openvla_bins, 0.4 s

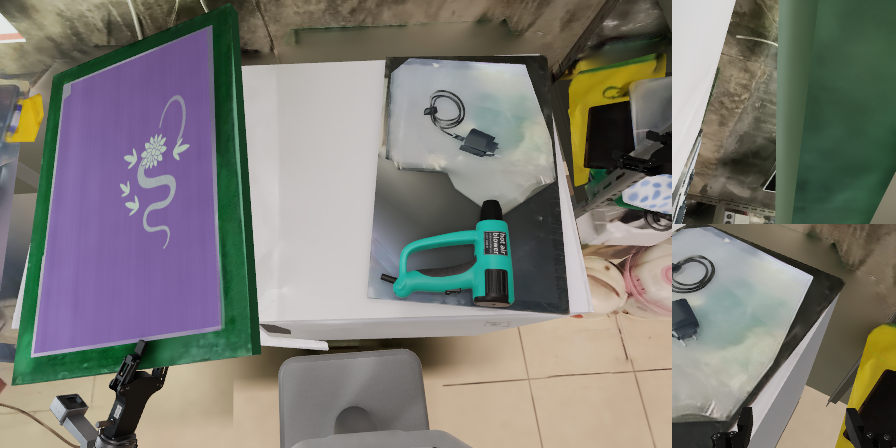R 554 -142 778, -35 -48 81, 88 -47 10, 70. L -303 207 694, 34 -94 11, -40 -25 -88, 35. Camera 854, 0 -32 -95

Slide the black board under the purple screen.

128 128 128 128 128 128 255 123 124 116 130 140 122 0
